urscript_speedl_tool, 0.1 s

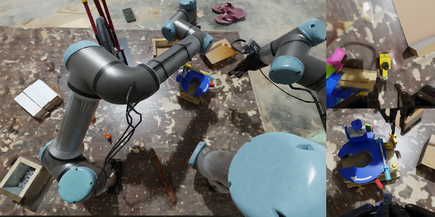R 355 561 407, -27 94 21, 62 0 79, 0. L 188 668 601, 24 97 -7, 32 -1 95, 29. Camera 780, 2 93 36, 100 -2 0

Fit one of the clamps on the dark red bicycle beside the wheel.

speedl(in_tool([0.000, 0.000, 0.000, 0.00, 0.00, 0.00]), a=5) # right
rq_move(254) # right
speedl(in_tool([0.004, -0.004, 0.003, 0.03, 0.01, 0.00]), a=5) # left
rq_move(168) # left
